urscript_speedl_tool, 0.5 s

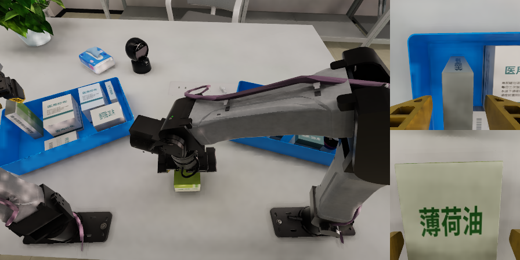R -15 483 225, 4 97 23, 100 -4 2, 93. L -537 402 380, -13 96 25, 89 0 45, 47. Camera 540, 1 82 58, 100 -1 0

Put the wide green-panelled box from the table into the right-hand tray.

speedl(in_tool([-0.009, 0.017, 0.014, -0.04, -0.01, -0.01]), a=5) # right
rq_move(112) # right
speedl(in_tool([-0.018, 0.003, 0.015, -0.01, -0.05, 0.00]), a=5) # left
rq_move(245) # left
